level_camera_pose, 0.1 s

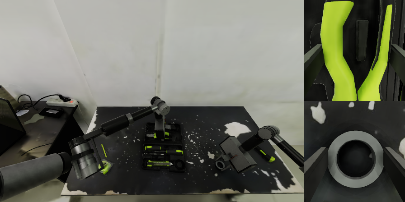R 386 751 286, -33 94 -8, -24 -1 97, 45. L 73 724 453, 17 98 -2, -7 -1 -100, 53. Base. Camera 774, 1 69 73, 100 -1 0
R596688322467594492476499597045 L518681363517598498493499400053 B500500500

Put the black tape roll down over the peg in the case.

R596685321467594492476500597031 L518682364517599499494500400040
